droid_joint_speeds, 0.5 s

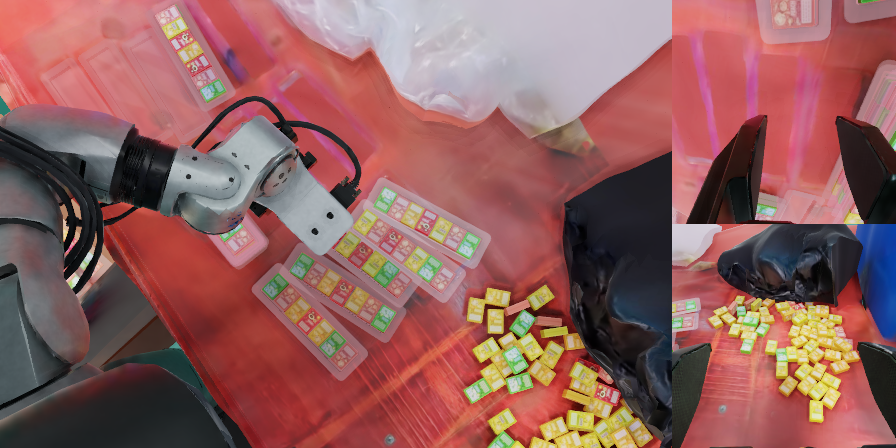R joints 46 -16 12 -47 4 1 6, 166 -139 171, 93 18 -32, 19 -98 2, 82. L joints -30 58 -41 -18 23 62 -66, 217 219 50, 6 3 -100, -96 -28 -7, 39. Camera 165 7 933, 10 17 -98, 87 -50 0

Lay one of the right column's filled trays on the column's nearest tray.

[0.00, 0.00, 0.00, 0.00, 0.00, 0.00, 0.00, 0.00, 0.04, -0.40, 0.12, -0.13, -0.04, 0.29, 0.11, 0.52]
